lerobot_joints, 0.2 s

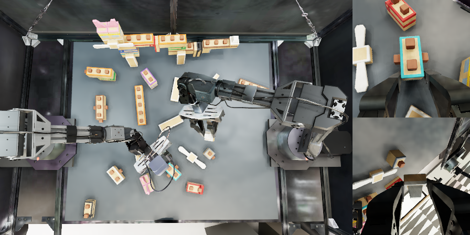R joints -21 28 -1 26 104 90, 25 -126 117, -64 -41 -65, -14 -77 62, 30. L joints 3 18 35 87 -33 -50, -89 20 29, -53 -56 -63, -72 69 0, 31. Camera 0 0 850, 11 -2 -99, 0 -100 2
{"right_j1.pos": -21.1, "right_j2.pos": 27.5, "right_j3.pos": -1.3, "right_j4.pos": 26.0, "right_j5.pos": 104.5, "right_j6.pos": 89.6, "right_grip.pos": 56, "left_j1.pos": 2.9, "left_j2.pos": 18.3, "left_j3.pos": 35.2, "left_j4.pos": 86.9, "left_j5.pos": -32.6, "left_j6.pos": -49.8, "left_grip.pos": 58}

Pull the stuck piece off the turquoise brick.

{"right_j1.pos": -21.1, "right_j2.pos": 27.5, "right_j3.pos": -1.3, "right_j4.pos": 26.0, "right_j5.pos": 104.5, "right_j6.pos": 89.6, "right_grip.pos": 0, "left_j1.pos": 3.0, "left_j2.pos": 19.7, "left_j3.pos": 34.5, "left_j4.pos": 87.5, "left_j5.pos": -33.0, "left_j6.pos": -49.6, "left_grip.pos": 0}
